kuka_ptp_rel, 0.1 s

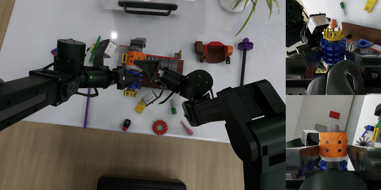R joints 20 146 64 84 -48 -108, 440 43 210, 38 93 3, 24 -6 -97, 53. L joints -8 117 58 5 49 -17, 396 63 204, 24 -80 -55, 25 60 -76, 56. Camera 207 12 773, 24 2 -97, 7 -100 0

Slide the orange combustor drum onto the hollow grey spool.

R: PTP_REL {A1 0.10, A2 0.00, A3 -0.38, A4 0.35, A5 0.06, A6 -0.03}
R: GRIP(12.0)
L: GRIP(14.8)
